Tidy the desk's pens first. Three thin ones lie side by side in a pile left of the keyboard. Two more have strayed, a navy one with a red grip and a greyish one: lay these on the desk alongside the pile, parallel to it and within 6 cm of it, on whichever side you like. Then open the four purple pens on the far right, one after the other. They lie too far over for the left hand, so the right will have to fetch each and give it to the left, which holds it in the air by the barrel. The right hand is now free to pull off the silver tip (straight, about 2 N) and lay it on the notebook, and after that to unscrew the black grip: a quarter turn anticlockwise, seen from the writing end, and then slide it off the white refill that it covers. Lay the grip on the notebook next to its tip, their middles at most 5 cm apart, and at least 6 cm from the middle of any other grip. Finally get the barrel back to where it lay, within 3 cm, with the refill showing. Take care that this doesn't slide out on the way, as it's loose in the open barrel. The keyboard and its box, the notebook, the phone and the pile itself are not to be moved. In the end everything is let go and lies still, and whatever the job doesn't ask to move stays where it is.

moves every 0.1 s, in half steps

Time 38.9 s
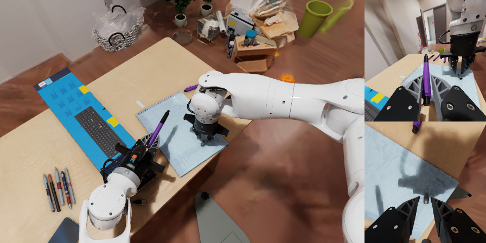C558 R521682342501600500591499458028e590596313 L483657333535527590590517460014e469643196

R439410559509500505500
R427408567509500505500
R417404567509500505500e428492519
R414404564510500503500e421488518
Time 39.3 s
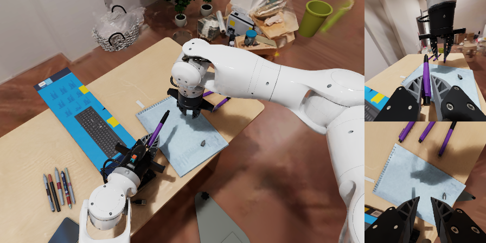C558 R506664354499600507591504458028e579594317 L483657333535527590590517460014e469643196

R416424530509500505500
R425442503506500505500
R444476467
R458498445
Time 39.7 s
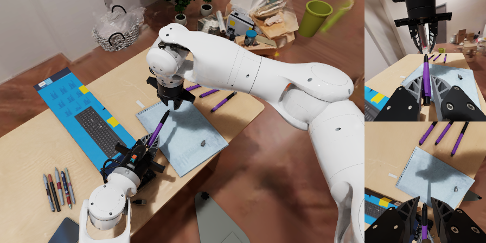C558 R493655353497599510590508457028e569592319 L483657333535527590590517460014e469643196

R473508447
R484508463e495488503
R493504484e499480504
R500498497
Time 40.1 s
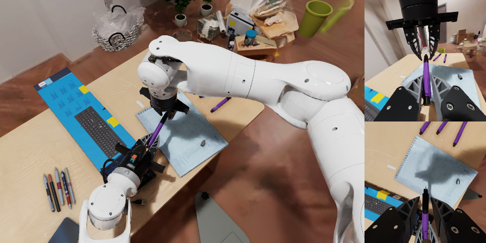C558 R489657346497599510591507458028e567591319 L483657333535527590590517460014e469643196

R503498500
hold
hold
hold
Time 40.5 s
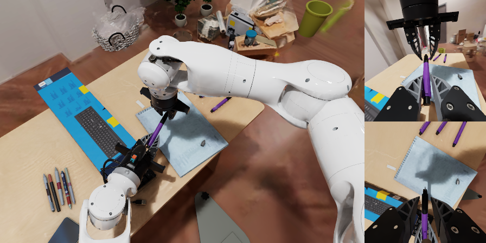C558 R489657346497599510591507458028e568591319 L483657333535527590590517460014e469643196

hold
R500498500500500500472
R500498500500500500472
R500498500500500500485
